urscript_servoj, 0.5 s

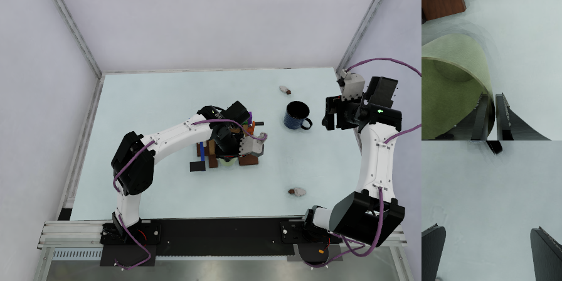R joints -21 73 74 -51 -21 -23, 309 -375 230, 69 12 -71, 17 -99 0, 62. L joints -52 112 95 -57 16 45, 234 -34 108, -7 -38 -92, -99 17 0, 4. Camera -185 7 961, 50 2 -87, 0 -100 -3
servoj([-0.3653, 1.2788, 1.2880, -0.8884, -0.3650, -0.4040]) # right
rq_move(73) # right
servoj([-0.9054, 1.9582, 1.6573, -0.9988, 0.2836, 0.7885]) # left
rq_move(244) # left

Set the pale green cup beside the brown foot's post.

rq_move(72) # right
servoj([-0.8919, 1.9247, 1.6271, -0.9766, 0.3107, 0.8139]) # left
rq_move(255) # left
